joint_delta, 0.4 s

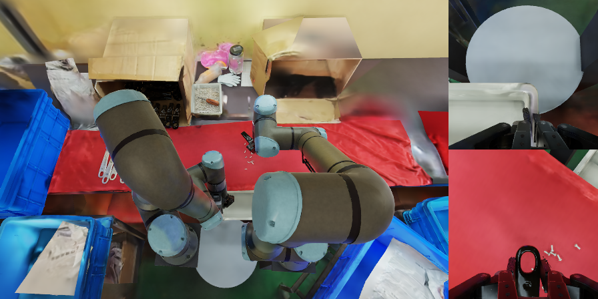R joints 91 -90 131 -132 -94 -38, 393 -97 71, 1 -6 -100, -64 77 -5, 33. L joints 33 -81 160 -163 -110 -58, 155 64 -56, -33 -10 -94, -6 100 -8, 5. Camera -121 35 1002, 48 2 -88, 4 -100 0

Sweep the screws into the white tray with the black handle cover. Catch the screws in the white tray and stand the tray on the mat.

R493538448504506365468 L500500500500500500495
